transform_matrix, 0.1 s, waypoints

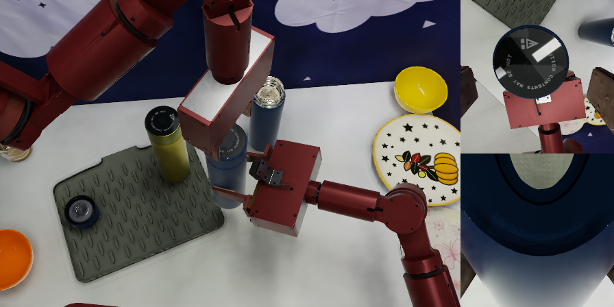R 390 1 221, 25 93 -27, 97 -26 1, 64. L 390 0 376, 0 0 -100, 89 -45 0, 74. Camera 80 -32 962, 42 4 -91, 9 -100 0
right matrix: 0.065 0.965 0.252 0.390 0.261 -0.260 0.930 0.001 0.963 0.006 -0.269 0.221; gripper: 0.064
left matrix: 0.450 0.893 -0.001 0.390 0.893 -0.450 0.001 0.000 0.001 -0.001 -1.000 0.376; gripper: 0.074

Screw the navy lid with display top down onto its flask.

right matrix: 0.064 0.966 0.249 0.386 0.262 -0.257 0.930 0.031 0.963 0.005 -0.270 0.205; gripper: 0.023
left matrix: 0.449 0.893 -0.004 0.390 0.893 -0.449 0.002 0.001 0.000 -0.004 -1.000 0.376
